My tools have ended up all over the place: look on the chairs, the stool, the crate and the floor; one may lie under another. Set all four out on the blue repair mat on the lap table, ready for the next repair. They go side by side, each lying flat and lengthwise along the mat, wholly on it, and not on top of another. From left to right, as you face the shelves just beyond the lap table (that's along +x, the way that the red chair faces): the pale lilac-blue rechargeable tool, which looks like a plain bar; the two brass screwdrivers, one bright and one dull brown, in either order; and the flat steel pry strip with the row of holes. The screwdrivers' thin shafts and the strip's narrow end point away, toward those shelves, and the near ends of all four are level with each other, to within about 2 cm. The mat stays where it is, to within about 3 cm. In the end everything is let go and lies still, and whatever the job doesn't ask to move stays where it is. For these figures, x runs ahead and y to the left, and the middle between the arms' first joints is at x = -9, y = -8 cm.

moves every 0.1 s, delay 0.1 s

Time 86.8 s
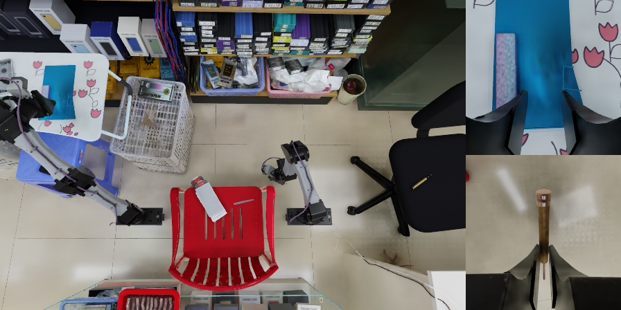C576 R579921313474596511538500592010 L326748363503553585600492501040

R448444567522494511490 L583481490494498485500
R442442566522493513490 L585486489493498484500
R437439563523492514490 L586497486491499481500
R434435562524492515490 L587506485488499480500
R431430556524492516490 L585514486486500480500
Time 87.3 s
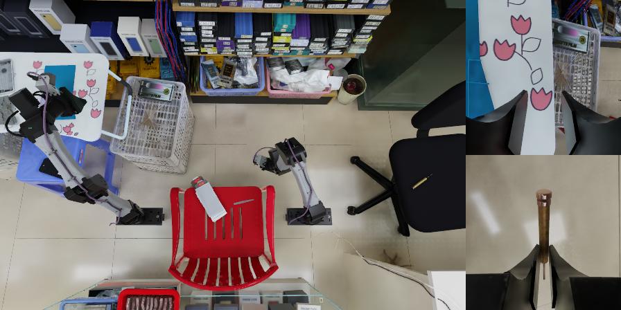C576 R560904333462589527527483595010 L361744360519557580596472497040

R429427552524491517490 L583518488485501480500
R426422547524491518490 L581525489484502480500
R425419544525490518490 L579529490483502480500
R423415539525490519490 L576533491484503481500
R422412536526490520490 L575533493485504480500
